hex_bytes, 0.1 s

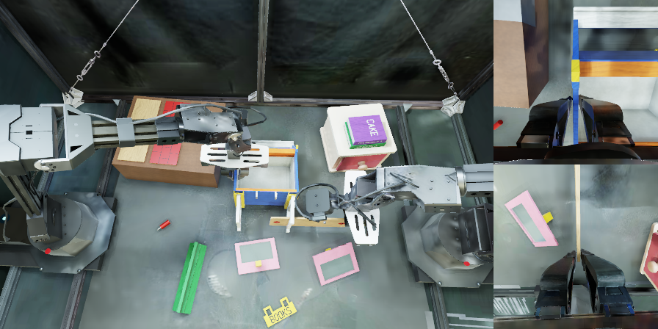R 227 688 177, 0 100 -2, 3 2 100, 3. L -35 704 294, 0 100 0, 100 0 -3, 5. Camera 792, -1 91 42, 100 1 0

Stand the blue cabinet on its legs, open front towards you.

8297FC801800800800FFF800800800800800800FFF
